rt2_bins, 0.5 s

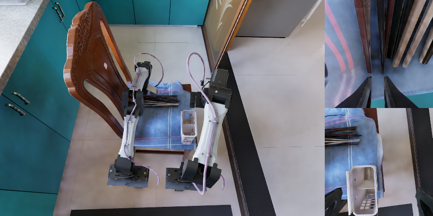R 282 -201 311, 46 -1 -89, -2 -100 0, 90. L 489 142 38, -7 22 -97, -100 -2 7, 15. Camera -140 -36 970, 50 3 -87, 6 -100 0

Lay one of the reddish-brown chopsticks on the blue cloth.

0 128 128 128 128 128 128 0 127 133 116 135 130 128 214
